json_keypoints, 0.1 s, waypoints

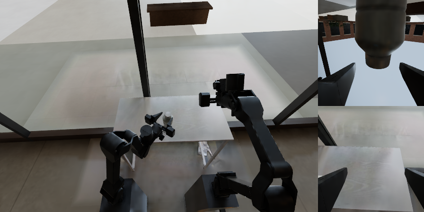R 353 -247 340, 76 1 -65, 2 -100 0, 86. L 361 -16 181, 80 -60 1, 60 80 -2, 67. Camera -95 23 845, 63 0 -78, -4 -100 -3
{"right": {"points": [261.5, -248.1, 418.1, 351.9, -193.5, 340.3, 353.7, -299.5, 340.2]}, "left": {"points": [264.3, 55.5, 180.4, 386.5, 18.7, 180.8, 334.9, -50.8, 182.1]}}

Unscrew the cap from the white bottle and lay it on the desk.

{"right": {"points": [261.5, -248.1, 418.2, 351.9, -193.5, 340.4, 353.7, -299.5, 340.3]}, "left": {"points": [268.7, 51.9, 177.9, 391.1, 15.5, 177.5, 339.1, -54.7, 178.8]}}
